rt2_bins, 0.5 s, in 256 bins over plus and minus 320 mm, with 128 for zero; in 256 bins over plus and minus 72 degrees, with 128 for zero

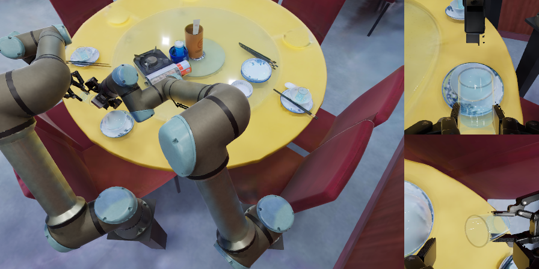R 448 440 195, 27 65 -72, 27 67 70, 87. L 482 532 161, -26 -66 -71, -93 38 0, 40. Camera -181 -21 979, 52 2 -86, 5 -100 1

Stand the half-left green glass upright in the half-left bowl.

0 129 129 129 131 196 58 0 128 128 128 128 128 128 254
